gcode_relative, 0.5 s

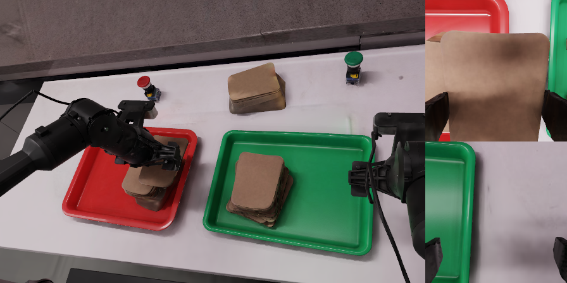R 257 -301 130, 35 -1 -93, -4 -100 0, 100. L 299 146 125, 18 -3 -98, -11 -99 1, 84. Camera 10 -212 716, 46 34 -82, 14 -94 -31

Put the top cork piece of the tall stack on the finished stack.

T1 G91 G1 X0.0 Y0.0 Z0.0 A0.0 B0.0 C0.0 S99.7
T2 G91 G1 X-16.0 Y-130.9 Z-0.5 A-0.3 B0.3 C-0.7 S77.2
